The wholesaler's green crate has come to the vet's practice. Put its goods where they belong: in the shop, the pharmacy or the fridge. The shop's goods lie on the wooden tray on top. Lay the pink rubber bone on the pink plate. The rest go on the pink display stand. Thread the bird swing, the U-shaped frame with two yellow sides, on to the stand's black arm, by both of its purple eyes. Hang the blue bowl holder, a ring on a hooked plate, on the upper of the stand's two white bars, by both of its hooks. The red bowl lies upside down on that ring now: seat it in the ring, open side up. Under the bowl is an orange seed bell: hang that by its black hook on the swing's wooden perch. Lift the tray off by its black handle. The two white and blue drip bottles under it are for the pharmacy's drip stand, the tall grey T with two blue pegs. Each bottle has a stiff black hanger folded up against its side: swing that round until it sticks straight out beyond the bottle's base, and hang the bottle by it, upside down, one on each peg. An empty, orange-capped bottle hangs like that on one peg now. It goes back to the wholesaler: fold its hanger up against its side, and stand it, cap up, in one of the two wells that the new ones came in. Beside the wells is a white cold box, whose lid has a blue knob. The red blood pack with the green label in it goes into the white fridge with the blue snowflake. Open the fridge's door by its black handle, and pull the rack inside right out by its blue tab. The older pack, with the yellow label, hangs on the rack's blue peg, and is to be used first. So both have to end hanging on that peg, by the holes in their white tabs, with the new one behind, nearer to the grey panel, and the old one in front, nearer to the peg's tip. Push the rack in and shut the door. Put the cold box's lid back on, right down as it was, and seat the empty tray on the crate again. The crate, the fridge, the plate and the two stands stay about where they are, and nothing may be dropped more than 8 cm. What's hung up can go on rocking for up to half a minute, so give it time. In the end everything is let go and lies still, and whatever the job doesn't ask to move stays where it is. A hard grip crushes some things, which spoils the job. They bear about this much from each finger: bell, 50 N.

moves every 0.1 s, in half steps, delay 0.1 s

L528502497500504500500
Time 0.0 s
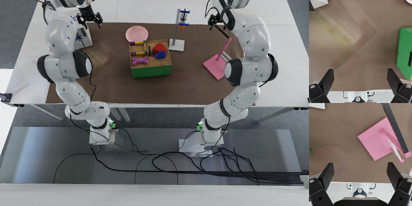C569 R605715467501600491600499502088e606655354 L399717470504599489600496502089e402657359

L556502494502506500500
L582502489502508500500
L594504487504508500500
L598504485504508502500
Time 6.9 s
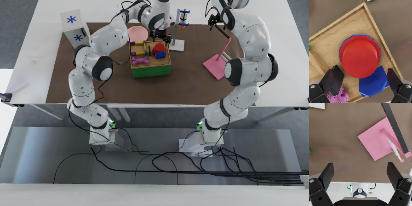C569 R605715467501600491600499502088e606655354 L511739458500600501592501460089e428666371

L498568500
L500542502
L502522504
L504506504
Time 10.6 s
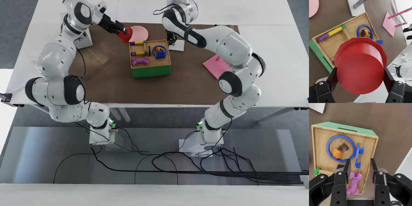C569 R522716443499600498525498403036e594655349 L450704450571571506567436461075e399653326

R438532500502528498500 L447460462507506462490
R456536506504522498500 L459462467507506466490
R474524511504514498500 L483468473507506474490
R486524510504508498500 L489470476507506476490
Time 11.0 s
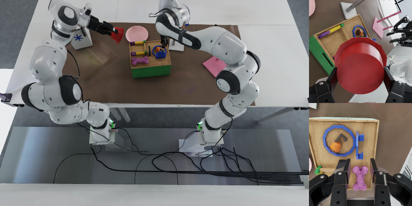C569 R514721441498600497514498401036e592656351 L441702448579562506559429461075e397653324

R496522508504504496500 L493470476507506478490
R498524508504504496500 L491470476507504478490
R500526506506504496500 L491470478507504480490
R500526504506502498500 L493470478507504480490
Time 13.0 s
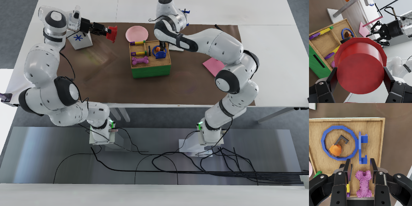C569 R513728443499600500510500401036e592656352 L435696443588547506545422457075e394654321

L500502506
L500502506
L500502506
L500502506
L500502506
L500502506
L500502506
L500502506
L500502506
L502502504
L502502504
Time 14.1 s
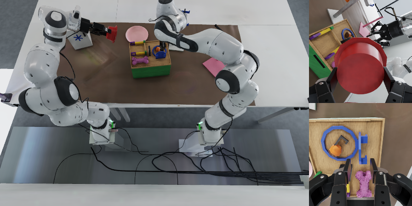C569 R513729443499600500510500401036e592656352 L435696444588548507546422457075e394654321

hold
hold
hold
hold
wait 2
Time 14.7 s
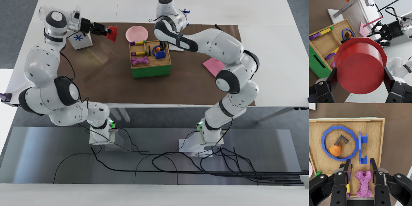C569 R513729443499600500510500401036e592656352 L435697444588548507546422457075e394654321

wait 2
R498520500
R498536502
R498538502
R500542502
R500538502498498498500
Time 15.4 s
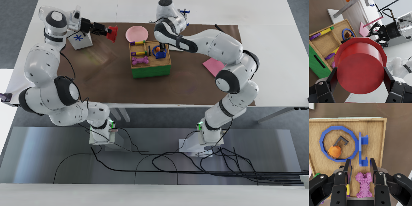C569 R512732443499600500510500401036e592656352 L435697444588548507546422457075e394654321

R500534502
R500528502
R498524502
R500522502
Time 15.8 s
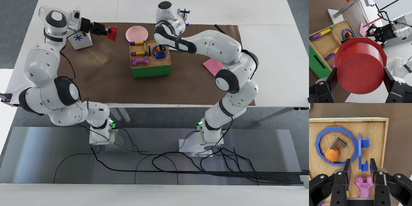C569 R512737443499600499511499401036e591657353 L435697444588548507546422457075e394654321

R500522502
R500524502
R500520504
R500516504
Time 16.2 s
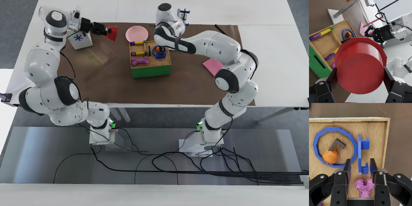C569 R512739443499600499511499401036e591657353 L435697444588548507546422457075e394654322

R500510504
R500506504
R500506504
R500504504
R500504504
R500504502500498500464
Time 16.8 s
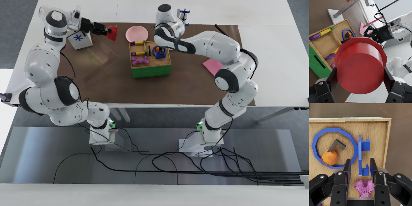C569 R512740443500600499511499401036e591657354 L435697444588548507546422457075e394654322

R500502502500498500464
R500500500500498500465
R500500500500500500480
R500498500500500500494
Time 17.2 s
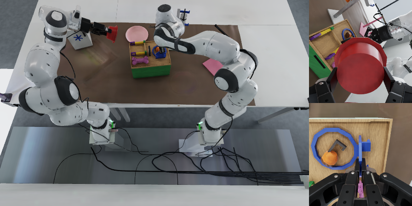C569 R512741443500600499512499401006e591657354 L435697444588548507546422457075e394654322

R500498500500500500494
R500498500500500500494
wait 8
R500456500
R500414500
R518392489500490500494
R535386477500480500494
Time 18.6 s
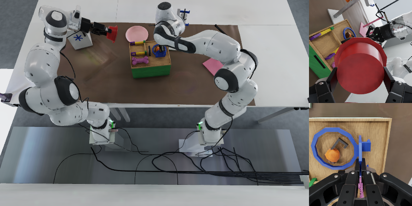C569 R512734444500600499513500401006e592657353 L435697444588548507546422457075e394654322

R557408468500470500494
R575430463498464500494
R589458465496460502494
R595482467494458502494
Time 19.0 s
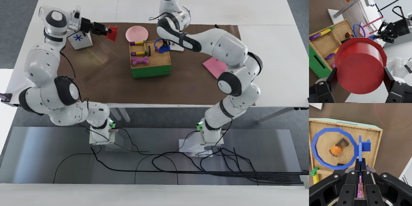C569 R519722442502600501529501404006e594655348 L435697444588548507546422457075e394654322

R599500466494456504494
R597508467494456504494
R597510465494456506494
R593510467494456508494
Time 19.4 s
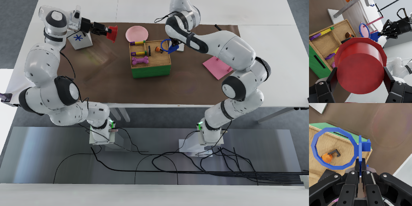C569 R534720441504600501551499414006e598653341 L435697444588548507546422457075e394654322

R591508467496456508494
R591508471496456510494
R589508471498456510494
R587510471498456510494
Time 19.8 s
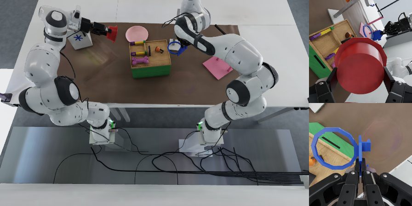C569 R549721439504600500571497429006e602652334 L435697444588548507546422457075e394654322

R587510471498456510494
R587510471498456510494
R587508473498456508494
R589508475500456508494
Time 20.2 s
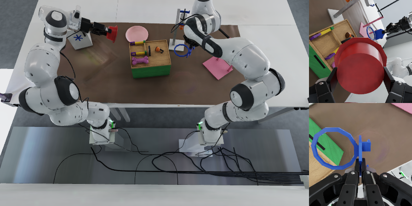C569 R563723438503600499586496449006e606652328 L435697444588548507546422457075e394654322

R589508477500456506494
R593510479502456506494
R595510479502456504494
R597510481502454504494
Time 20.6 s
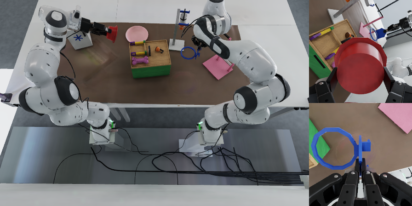C569 R576724436502600498596498471006e610653323 L435697444588548507546422457075e394654322

R595510479502454504494
R593510481504454504494
R593510481504454504494
R593512481504454504494
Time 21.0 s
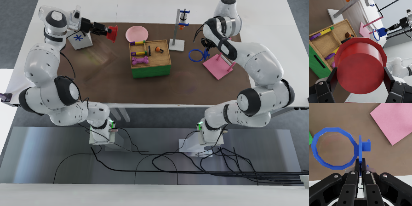C569 R591725436502600498600498495006e613653319 L435697444588548507546422457075e394654322

R591516483502456504494
R592518485502456502494
R588524489502456502494
R586528493502456502494
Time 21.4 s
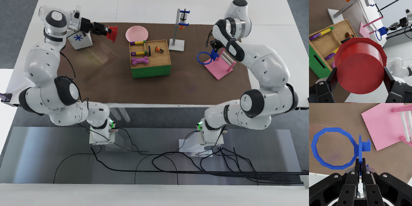C569 R607727435502600499597498522006e617654317 L435697444588548507546422457075e394654322

R582538499502456504494
R578544503502458504494
R568556512502462504494
R559564520502466502494
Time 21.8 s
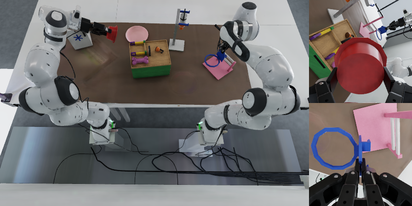C569 R619731436502600500591499542006e619654317 L435697444588548507546422457075e394654322

R549568526502472502494
R541564529500478500494
R535556527498484500494
R521538517498490500494
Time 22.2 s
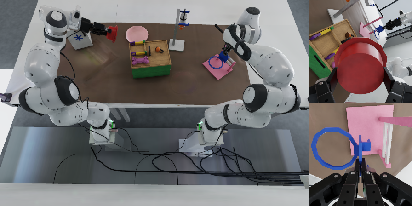C569 R627740440501600501584498554006e619654320 L435697444588548507546422457075e394654322

R519530515498494500494
R517522515
R517518515
R516516513
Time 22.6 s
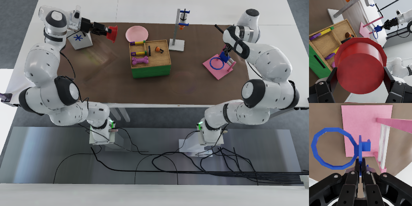C569 R630744442502600501582498557006e619653324 L435697444588548507546422457075e394654322

R514516513500498502494
R515514515
R515514515
R513514516
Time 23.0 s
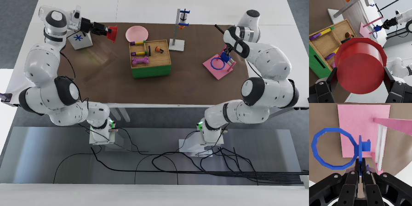C569 R632746443502600501581498558006e619653326 L435697444588548507546422457075e394654322

R508510512
R502506510
R500502508
R498500508
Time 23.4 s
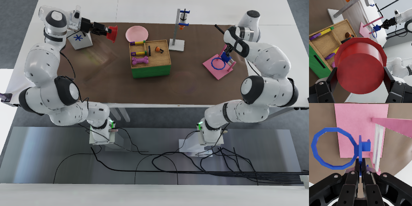C569 R634747444502600501581498559006e618653327 L435697444588548507546422457075e394654322

R498500506
R498502506
R498502506
R498502504
R496502502
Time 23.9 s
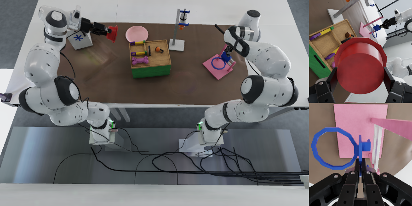C569 R634747445502600501581498559006e619653328 L435697444588548507546422457075e394654322

R494500500
R494500500
R496500498
R498500498
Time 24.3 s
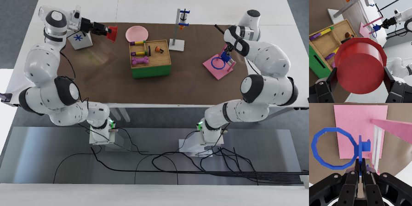C569 R634748445501600501581498558006e618653328 L435697444588548507546422457075e394654322

hold
hold
hold
R516504509
R533508521500502500494
